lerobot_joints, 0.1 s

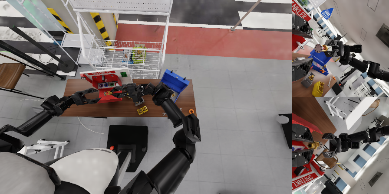R joints -47 -49 70 -81 -27 -46 48, 417 -31 278, -7 97 -21, 75 19 63, 16. L joints -23 52 -55 -79 18 -57 -27, 406 68 260, 19 -98 8, -74 -20 -64, 49. Camera 240 -253 854, 26 0 -97, 2 -100 0
{"right_j1.pos": -46.9, "right_j2.pos": -49.2, "right_j3.pos": 69.9, "right_j4.pos": -80.6, "right_j5.pos": -27.4, "right_j6.pos": -46.3, "right_j7.pos": 48.4, "right_grip.pos": 16, "left_j1.pos": -23.4, "left_j2.pos": 51.7, "left_j3.pos": -54.6, "left_j4.pos": -79.3, "left_j5.pos": 17.6, "left_j6.pos": -57.5, "left_j7.pos": -26.7, "left_grip.pos": 50}

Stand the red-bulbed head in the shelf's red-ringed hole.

{"right_j1.pos": -46.9, "right_j2.pos": -49.2, "right_j3.pos": 69.9, "right_j4.pos": -80.6, "right_j5.pos": -27.4, "right_j6.pos": -46.3, "right_j7.pos": 48.4, "right_grip.pos": 0, "left_j1.pos": -23.7, "left_j2.pos": 50.4, "left_j3.pos": -54.7, "left_j4.pos": -81.2, "left_j5.pos": 16.6, "left_j6.pos": -54.6, "left_j7.pos": -25.7, "left_grip.pos": 48}
